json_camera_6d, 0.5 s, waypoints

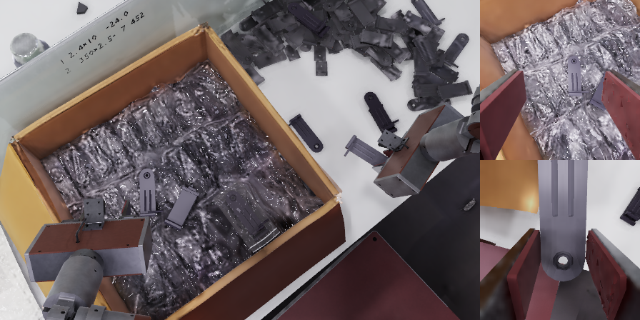R 269 3 951, -20 15 97, 59 -77 24, 30. L -208 80 817, -5 -35 93, 100 -7 3, 51. Base. Camera 1102, 0 -30 -95
{"right": {"position": [0.269, 0.003, 0.951], "rotation": [-0.782, -0.620, -0.061, 0.591, -0.770, 0.240], "gripper": 0.030}, "left": {"position": [-0.208, 0.080, 0.817], "rotation": [-0.055, -0.933, -0.355, 0.997, -0.069, 0.026], "gripper": 0.051}, "base": [0.000, 0.000, 0.000]}

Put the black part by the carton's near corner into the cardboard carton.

{"right": {"position": [0.225, -0.042, 0.814], "rotation": [-0.834, -0.543, -0.099, 0.505, -0.822, 0.262], "gripper": 0.000}, "left": {"position": [-0.208, 0.080, 0.817], "rotation": [-0.055, -0.933, -0.356, 0.997, -0.069, 0.027], "gripper": 0.051}, "base": [0.000, 0.000, 0.000]}
